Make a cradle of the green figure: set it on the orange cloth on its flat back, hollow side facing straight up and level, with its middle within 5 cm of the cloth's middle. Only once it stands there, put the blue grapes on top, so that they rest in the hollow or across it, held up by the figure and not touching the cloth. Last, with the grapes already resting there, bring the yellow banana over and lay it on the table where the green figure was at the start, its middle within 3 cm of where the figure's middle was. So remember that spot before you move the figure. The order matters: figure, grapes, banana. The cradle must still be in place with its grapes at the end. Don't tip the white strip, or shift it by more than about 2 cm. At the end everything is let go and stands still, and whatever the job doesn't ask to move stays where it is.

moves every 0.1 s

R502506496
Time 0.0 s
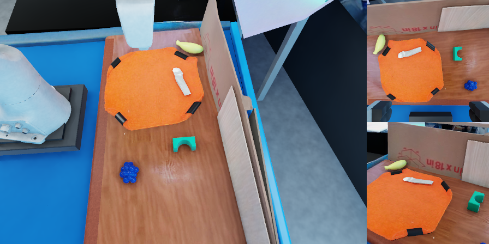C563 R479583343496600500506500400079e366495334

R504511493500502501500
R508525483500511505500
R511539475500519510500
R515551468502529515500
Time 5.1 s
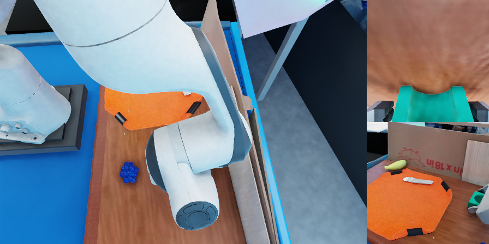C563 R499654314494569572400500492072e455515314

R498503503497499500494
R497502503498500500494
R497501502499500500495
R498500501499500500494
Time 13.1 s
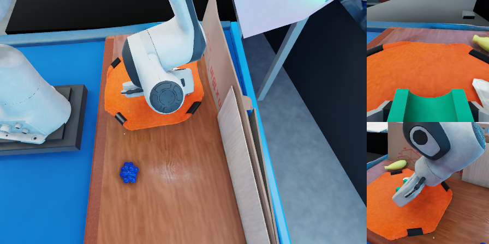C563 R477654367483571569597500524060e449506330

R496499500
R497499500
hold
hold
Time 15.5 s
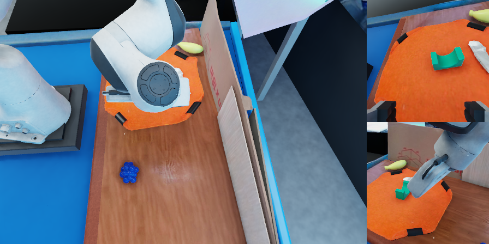C563 R472639340479586546598518511066e426493331

R480506424473508500495
R481505425473508496500
R481504427474508492500
R481502429474508489500
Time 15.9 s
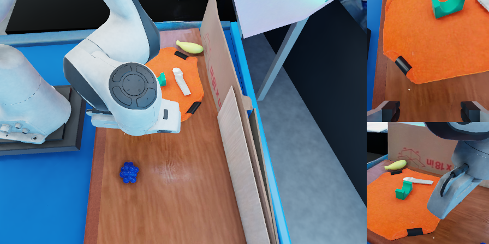C563 R468642317487597521599514497062e422492329

R481501432477507488500
R481501437480507488500
R484501451487505492500
R488502463493503496500
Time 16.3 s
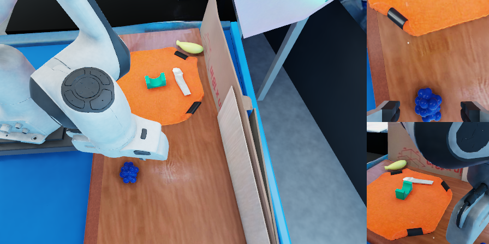C563 R463641299499600502599501489062e420492325

R493503478497501499500
R497503488
R499504493
R499504494
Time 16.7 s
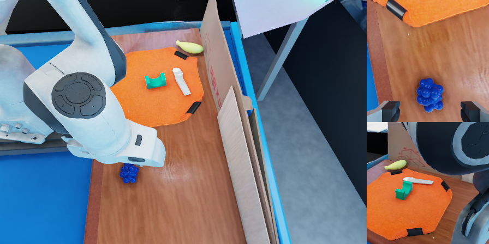C563 R463641296500600501599500487062e420492324

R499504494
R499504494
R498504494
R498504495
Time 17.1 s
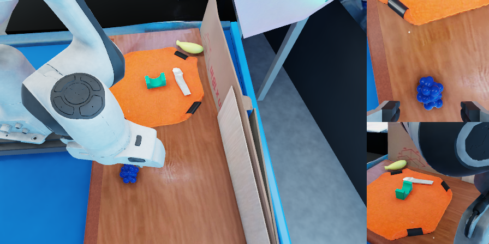C563 R462641295500600500599500489062e420492324

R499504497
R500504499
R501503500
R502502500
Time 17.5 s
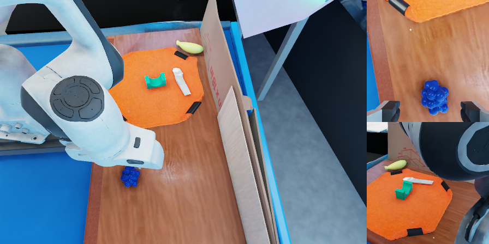C563 R462642295500600500599500488062e421492323

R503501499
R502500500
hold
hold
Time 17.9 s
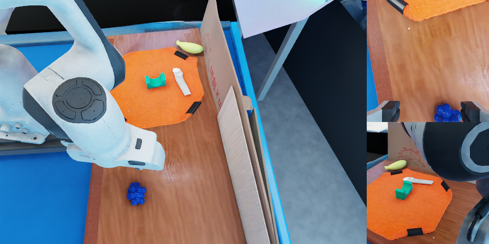C563 R462642294500600500599500488062e422493323

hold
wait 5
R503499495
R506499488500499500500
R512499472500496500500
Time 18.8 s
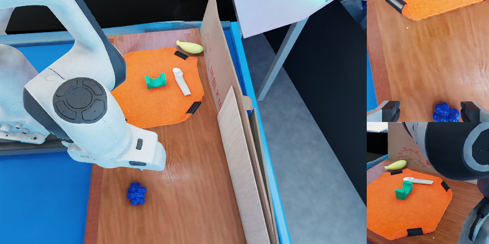C563 R463642293500600500599500488062e422493322

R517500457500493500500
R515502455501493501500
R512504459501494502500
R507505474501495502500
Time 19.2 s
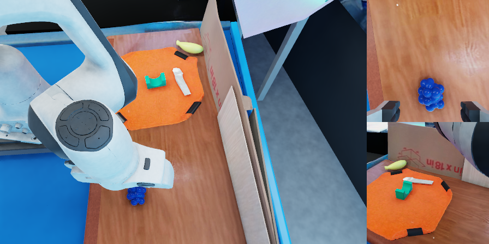C563 R468641282502600499600498492062e424494319

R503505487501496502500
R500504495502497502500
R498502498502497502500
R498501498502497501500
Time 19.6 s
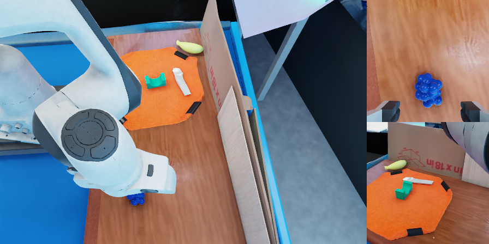C563 R469642281501600499600499493062e426495318

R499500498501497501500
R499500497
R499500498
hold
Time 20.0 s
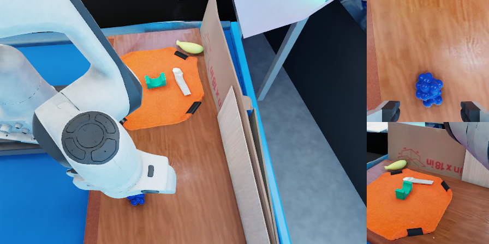C563 R468642280500600500600500496062e426495318

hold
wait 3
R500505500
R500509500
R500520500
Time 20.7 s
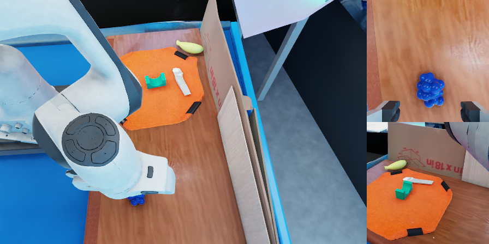C563 R468643280499600500600501496062e427496317

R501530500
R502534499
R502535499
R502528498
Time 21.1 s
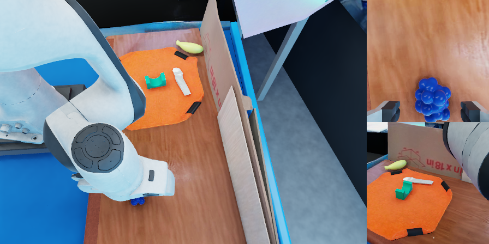C563 R467651281499600501600501497062e433500311

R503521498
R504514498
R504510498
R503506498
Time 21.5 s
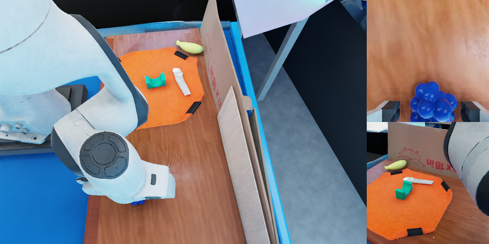C563 R467656281498600501600502497062e438504307

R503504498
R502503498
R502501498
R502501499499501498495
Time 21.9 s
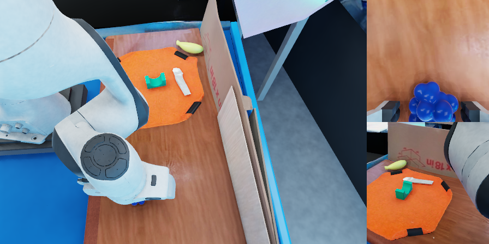C563 R467657280498600501600502496061e438505306

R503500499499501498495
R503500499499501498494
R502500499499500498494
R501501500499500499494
